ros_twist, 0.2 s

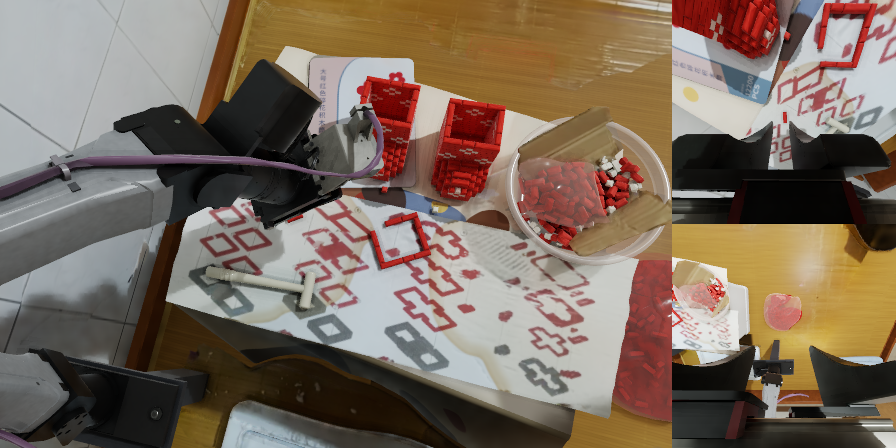R 272 -451 320, 48 -3 -88, -1 -100 2, 87. L 295 187 59, 23 -32 -92, -88 -48 -6, 25. Camera 132 49 639, 23 14 -96, 19 -98 -9

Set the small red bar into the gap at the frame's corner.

right_twist: {linear: {x: 0.000, y: 0.000, z: 0.000}, angular: {x: 0.00, y: 0.00, z: 0.00}}
right_gripper: {position: 0.087}
left_twist: {linear: {x: -0.007, y: -0.001, z: -0.026}, angular: {x: 0.04, y: 0.05, z: -0.02}}
left_gripper: {position: 0.024}
